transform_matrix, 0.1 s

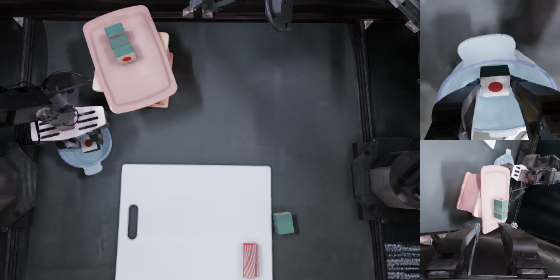R 316 -9 237, -27 68 -68, -23 64 73, 24. L 96 260 22, -13 -4 -99, 24 -97 0, 36. Camera 2 -2 728, 14 -4 -99, -1 -100 4
right matrix: -0.935 -0.232 -0.267 0.316 -0.353 0.639 0.683 -0.009 0.012 0.734 -0.679 0.237; gripper: 0.024
left matrix: 0.961 0.241 -0.133 0.096 0.238 -0.971 -0.037 0.260 -0.138 0.004 -0.990 0.022; gripper: 0.036

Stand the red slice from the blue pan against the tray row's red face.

right matrix: -0.935 -0.214 -0.284 0.305 -0.353 0.655 0.668 -0.013 0.043 0.725 -0.688 0.232; gripper: 0.059
left matrix: 0.961 0.241 -0.133 0.096 0.238 -0.971 -0.037 0.259 -0.138 0.004 -0.990 0.035; gripper: 0.000
